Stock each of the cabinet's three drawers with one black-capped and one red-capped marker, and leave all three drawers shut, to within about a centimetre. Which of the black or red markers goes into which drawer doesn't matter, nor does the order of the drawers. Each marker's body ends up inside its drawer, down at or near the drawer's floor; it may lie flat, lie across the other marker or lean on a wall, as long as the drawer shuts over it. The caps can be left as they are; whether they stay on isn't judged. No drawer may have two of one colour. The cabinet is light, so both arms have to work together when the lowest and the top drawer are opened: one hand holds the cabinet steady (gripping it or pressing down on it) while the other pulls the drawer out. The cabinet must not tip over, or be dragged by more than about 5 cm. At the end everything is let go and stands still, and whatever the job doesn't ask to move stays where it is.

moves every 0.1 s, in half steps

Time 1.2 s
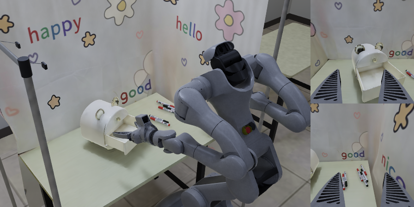C534 R561769678442538572579503562119e640715539 L460768594439537569575502566119e563711469

R497506503503498497500 L491496511500504500494
R496512505507498495500 L482492522500510500494
R494518511509496492500 L470480543503516500476
R491520514510496491500e531522526 L461474556503522500479
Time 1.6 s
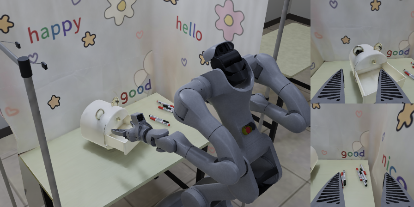C534 R560772679442537573578498563119e641717541 L456767599445538574580501559095e556719470

R491518514512496492500e532522527 L463472557504520501493
R487520510513494490500 L461470559504520501479
R488524514513494487500 L459474559504522501478
R487526515513494487500 L455470564503524503491e377564525
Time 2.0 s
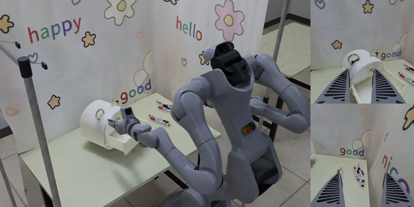C534 R559778681443536574575486565119e645722545 L448762609457537582588500547068e539735475

R488514511511496493500 L469478544502516501500e412536515
R490516512511498493500 L470478543502516501478
R489524517512498489500 L463478550503520500478
R486530517513496487500 L454472558503522503491
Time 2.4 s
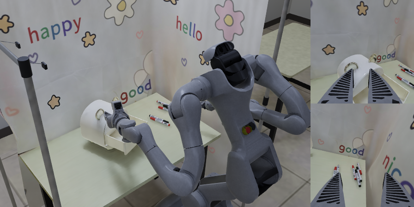C534 R557783684444535575572476565119e645727549 L441759619468536588594499535045e519741479

R490518512510498491500 L467478540503516503500
R486522514509498489482 L468482541499516502484
R483532520511500483482 L465486551494520501484
R486538523510500482494 L462484555494520501493
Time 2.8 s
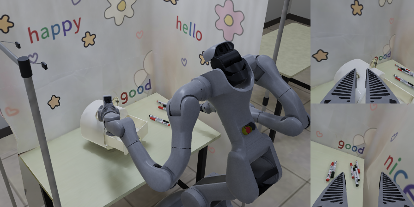C534 R555788687447534577569465563100e644732552 L435757627479538590597500523028e499741486

R485540524505502481485 L465492557487522500491
R483546527505502478485 L466500563479524501491
R488532524504502483494 L469494547485516503500
R488532524501502483483 L466492544485516503492
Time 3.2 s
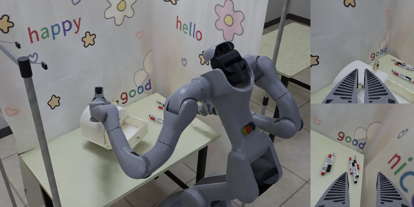C534 R552796691452539579564454562078e640739557 L430759638493549587600500508016e476732496

R485542527498504477483 L474508556477520499492
R486532523498502483494 L465492542485514503500
R487528525496502483483 L460486542486514504500
R484540526489502478483 L468506554480518502500
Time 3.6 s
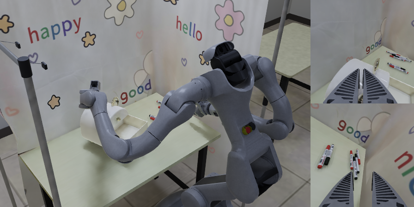C534 R549804695460549578558448563050e634746563 L428765647506562579600498494010e460721508

R489524522493502486493 L458484535489510504500
R491516524489500488492 L461482525498504506490
R492526519480498486492 L481520520495506503490
R492508522488500493500 L490516515496504502500
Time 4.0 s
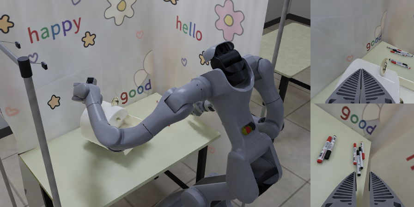C534 R548810698465560572553450568038e629754573 L423766652508566575599500489000e453714517

R492502522488500495500 L489508507
R493512515484498494500 L497520500
R493504520485498496500 L500528497
R496504520484500497500 L498524496
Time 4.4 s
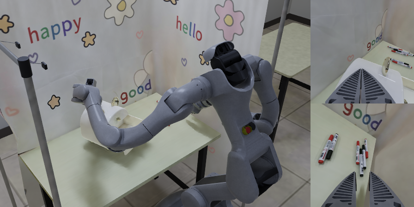C534 R546813700465569563551457575038e625758584 L422769652508566575599500489000e454715517

R501504521486500498500e472518547 L497516495
R502504520488500498500e470512533 L497512495
R501506511490502499500 L497510495
R501504511489502501500 L495508496
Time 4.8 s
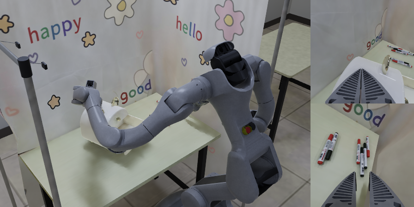C534 R545814702465575556550464579038e621761592 L422771652509565575599500488000e454715517

R503506513486502501500 L495508496
R501506511485502503500e473508535 L495508496
R498506509486500501500e470506524 L495510493
R499502507493500502500 L495510493
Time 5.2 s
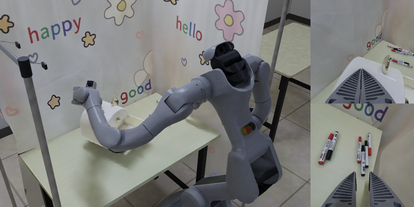C534 R546815703465580548551473582038e617762598 L422771652509565575599500488000e454715516

R499498507 L497510495
L497508495
L497508495
L497510495
L497510495
L497508495
L497508495
L497510495
L497510495
L497508495
L497508495
L497510495
R498510506 L497502497
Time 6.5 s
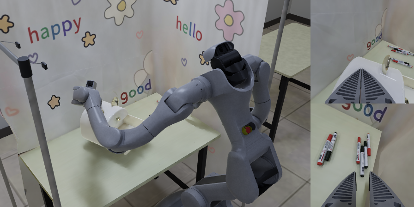C534 R546816704464580548551473582038e616762598 L422771652509565575599500488000e454715516

R494518511 L497496503
R485532518500500500495 L497498503
R477542528500500500495e448500488
R477538525500500500490e445498488
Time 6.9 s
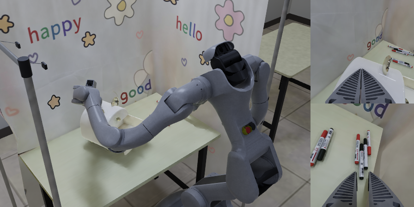C534 R543823708465580548551473582031e610763597 L422770652508566575599500489000e454715517

R477530518502500501493
R490516515502500501493
R492508506
R493500505500500500478
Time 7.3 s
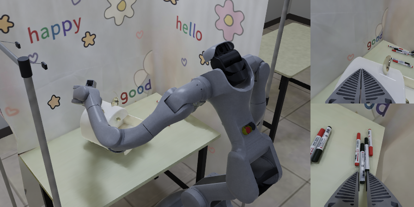C534 R542826710464580548551473582017e606762596 L422770652508566575599500489000e454715517

R495498503500500500480
R496496502500500500488e488500498
R497496500500500500488e491498495
R500498503502500501488
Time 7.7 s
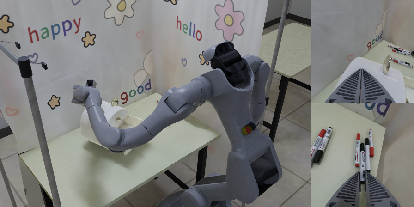C534 R541826710464580548550474582013e605762596 L422771652508566575599500489000e454715517

R501486506
R502476501505500504490
R500466500505498507490
R501466498505498507490
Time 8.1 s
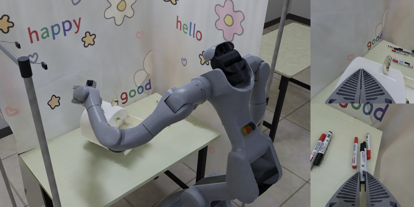C534 R541821710462578550551473582013e606762594 L422771652508566575599500489000e454715517

R498470499503498505490
R498476499503498505490
R498480499
R500486497
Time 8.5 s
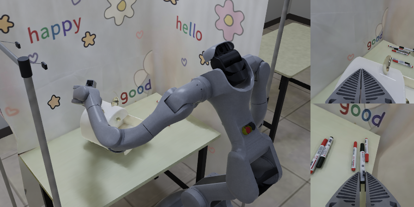C534 R541817711459576551551472582013e608762593 L422771652508566575599500489000e454715517

R500488497500498503490e493498489
R501490498e495498488
R500488500503500503490
R502488501
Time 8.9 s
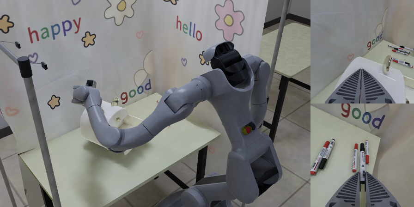C534 R540815710457575551551473582013e607762592 L422771652508566575599500489000e454715517

R504488501502500501490
R504488501
R504494501
R506498502
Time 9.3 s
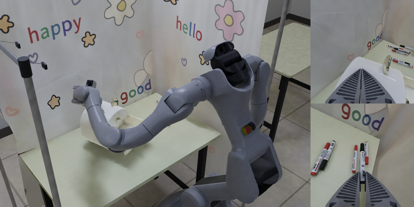C534 R540813710456574551550473582013e607762592 L422771652508566575599500489000e454715517

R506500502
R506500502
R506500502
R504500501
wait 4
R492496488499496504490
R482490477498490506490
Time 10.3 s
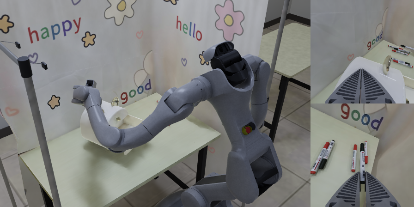C534 R541813709455574550550474583013e608762592 L422771652508566575599500489000e454715517

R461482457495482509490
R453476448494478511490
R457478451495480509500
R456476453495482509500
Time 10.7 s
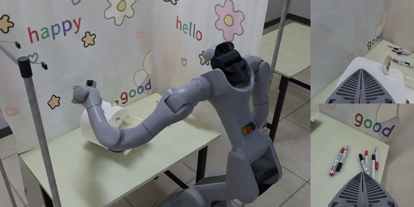C534 R534809700446573541541480589000e611762591 L422771652508566575599500489000e454715517

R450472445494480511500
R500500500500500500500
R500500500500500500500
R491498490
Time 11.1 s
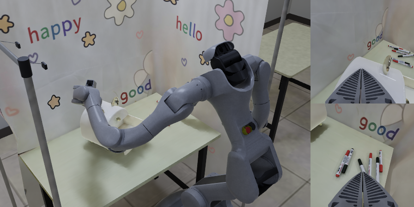C534 R532808698443573538538482591000e612762591 L422771652508566575599500489000e454715517

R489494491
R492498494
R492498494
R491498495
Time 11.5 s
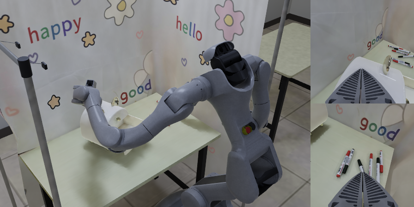C534 R531807697443573538538482591000e612762591 L422771652508566575599500489000e454715517

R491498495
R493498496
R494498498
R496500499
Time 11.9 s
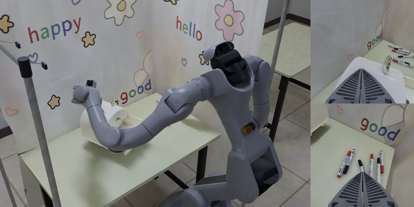C534 R531807697442572538537483591000e612762592 L422771652508566575599500489000e454715517

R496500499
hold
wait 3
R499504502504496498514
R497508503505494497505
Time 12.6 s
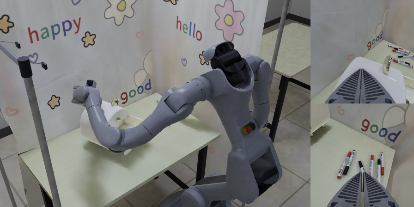C534 R530807697442572538535481592005e613762592 L422771652508566575599500489000e454715517

R496518507509488492509
R497524510515482489506
R499516510511488493505e527500517
R499516507508488491516e528502523
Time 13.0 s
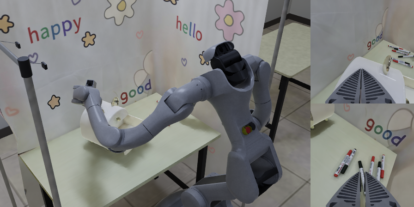C534 R528810698442572537525473593014e616762595 L422771652508566575599500489000e454715517

R502520507509486489515
R501514511510486491508
R501510511508490491500
R499508510506490492505
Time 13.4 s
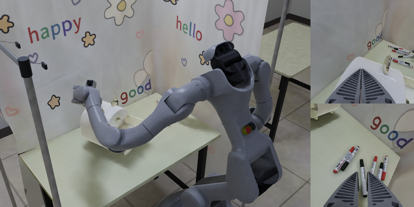C534 R527813699443574535515467593026e620762599 L422771652508566575599500489000e454715517

R503508513506488489505
R504510511507486488500e522498542
R504508514507486488500e524498543
R504504511505492494500
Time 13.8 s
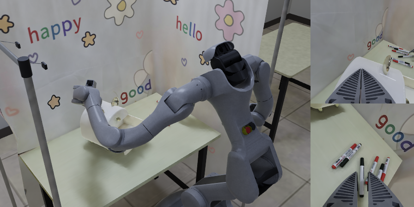C534 R527815701445576533504463593029e623762605 L422771652508566575599500489000e454715517

R501500506
hold
hold
hold
R505508504501502498500
